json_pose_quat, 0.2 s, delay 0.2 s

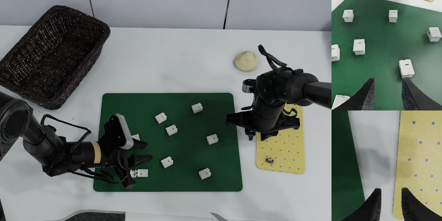R 288 -215 45, 0 -3 -100, -8 -100 3, 22. L 237 58 55, 30 -76 -58, -93 -37 0, 29. Camera -120 -2 866, 50 1 -86, 1 -100 -1
{"right": {"position": [0.288, -0.215, 0.045], "rotation": [0.014, 0.999, -0.038, 0.001], "gripper": 0.022}, "left": {"position": [0.237, 0.058, 0.055], "rotation": [0.256, 0.735, -0.500, 0.380], "gripper": 0.029}}

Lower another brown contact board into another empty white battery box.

{"right": {"position": [0.316, -0.250, 0.048], "rotation": [0.009, 0.990, 0.139, 0.000], "gripper": 0.023}, "left": {"position": [0.250, 0.089, 0.051], "rotation": [0.256, 0.734, -0.501, 0.381], "gripper": 0.030}}
